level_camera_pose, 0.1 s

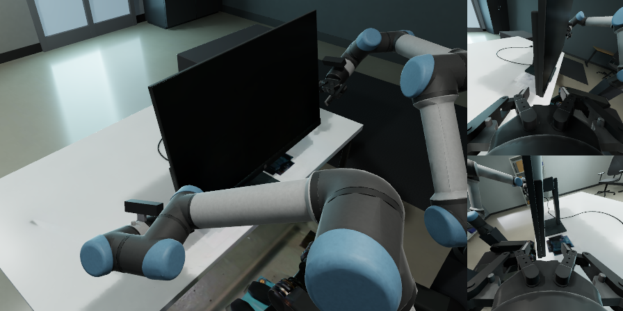R 330 723 1289, -61 46 -65, -63 22 75, 70. L -137 740 687, 44 46 77, 90 -23 -37, 70. Camera 950, 0 61 79, 100 0 0
R583681572439546435437522575070 L466685422544546577590477463070

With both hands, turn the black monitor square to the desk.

R588677579439545435437522574071 L461680414543546577590478463070
